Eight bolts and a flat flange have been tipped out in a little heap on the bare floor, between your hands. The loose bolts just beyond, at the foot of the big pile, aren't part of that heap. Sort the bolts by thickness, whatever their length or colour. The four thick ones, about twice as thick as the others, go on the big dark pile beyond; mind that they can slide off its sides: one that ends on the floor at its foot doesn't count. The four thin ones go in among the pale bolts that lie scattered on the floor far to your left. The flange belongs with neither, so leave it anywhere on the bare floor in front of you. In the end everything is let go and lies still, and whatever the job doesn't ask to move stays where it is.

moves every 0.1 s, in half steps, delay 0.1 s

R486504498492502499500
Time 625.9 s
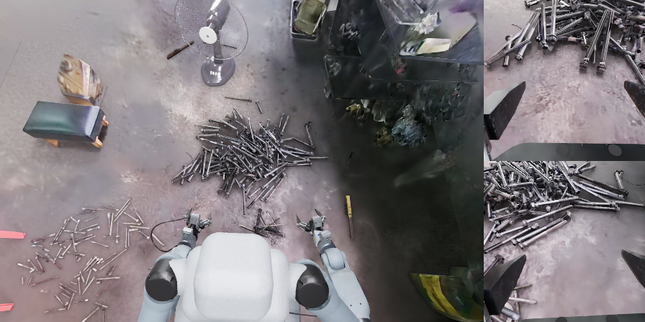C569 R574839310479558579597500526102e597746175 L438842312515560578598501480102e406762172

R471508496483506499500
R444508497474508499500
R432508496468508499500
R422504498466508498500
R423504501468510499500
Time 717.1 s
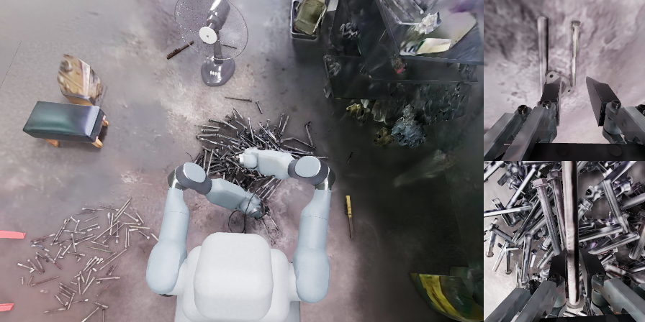C569 R503845388497591541510541410014e559716319 L526868305534594493582474551027e437736322

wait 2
R493512506 L508520508495500498493
R487524514 L511542516492502494493
R483534514 L510560526490502493495
R485536515 L509570528487504494500e537536486
R491534511 L510566522491502496500e546532485
R492532509 L510558522
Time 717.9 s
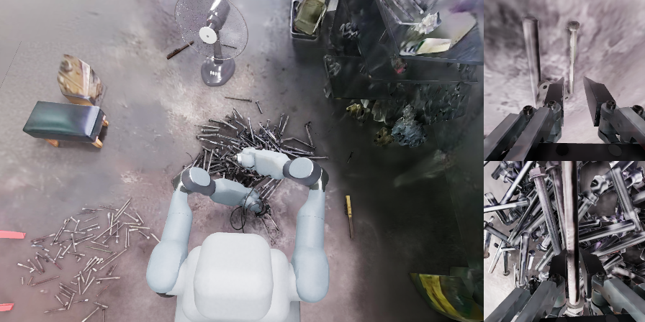C569 R500851392497591541510541410014e555722319 L531879307540590483582473551021e440743320

R496532505 L508548506
R499532502 L514538493
R501526498 L514526493
R499518497e502524496 L513520495
R497514501e504524495 L510518498
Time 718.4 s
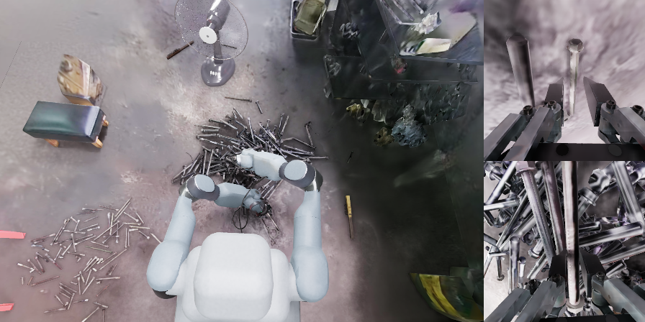C569 R500858393497591541510541410014e552727319 L533889308540590483582473551021e443753315

R497514497 L509516495
R501508498498500499514 L504510495498500499479
R500502500500500500513 L503504499500500500479
R498500504500500500511 L502502501500500500487
L502500501500500500492
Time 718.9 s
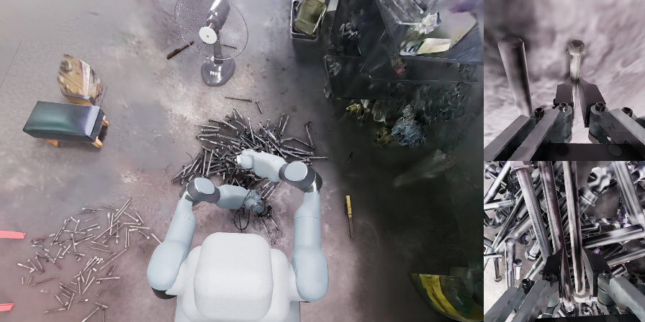C569 R500860392498591541510541409022e552730318 L534891308540590482582473551008e443757313

R496500498 L502500501499500502492
R493502495 L502500501499500502492
R494502493
R498478484 L499484502
R501454474 L499466502
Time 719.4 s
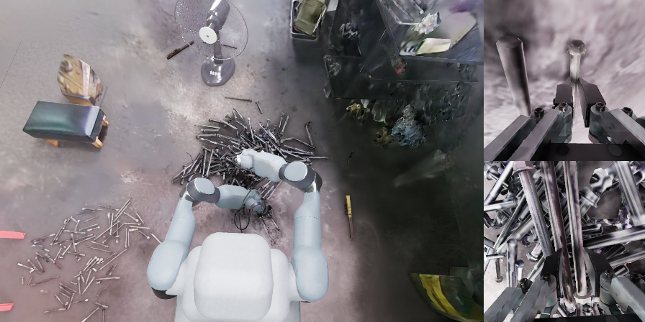C569 R500859392498591541510541409025e553729318 L534891308540590482582474552008e443756314

R523428473500498500511 L487442510
R543420471500498500511 L473430517e484416541
R565412472500500500508 L462416522e478396545
R568410469 L454408526
R553432475 L456416520
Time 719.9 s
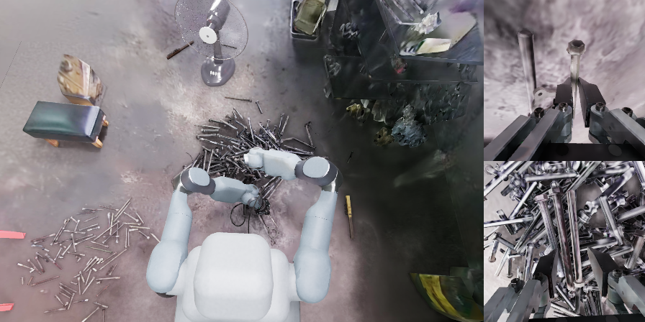C569 R509843388498591541510541410035e566716317 L530878311540590482581474552008e439743320

R536458479 L464426517
R524472480 L473434512e476430514
R516486488e497462497 L475440513e484430512
R507496494e483468504 L475448513
R500502496 L478458510
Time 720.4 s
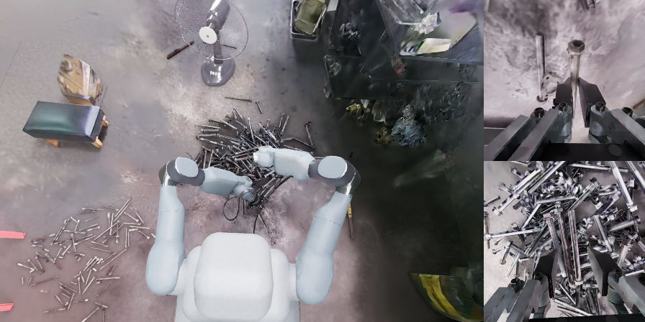C569 R518832384497591541510541409035e575704314 L521859316540590482582474552008e430725324

R501502494 L482466505
R498504495 L486472502
R498504495e485486504 L490476502
R500504496e481482505 L493480501
L495482502e502476501
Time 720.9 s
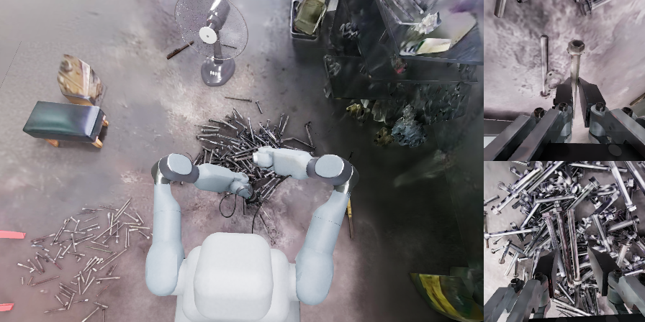C569 R518832384497591541510541409035e573701314 L517852318540590483582474551008e426718325

L495484502e504476502
R499502497 L492486503
R497502497 L493486501
Re486488502 L494490499
Re488488503 L496496498
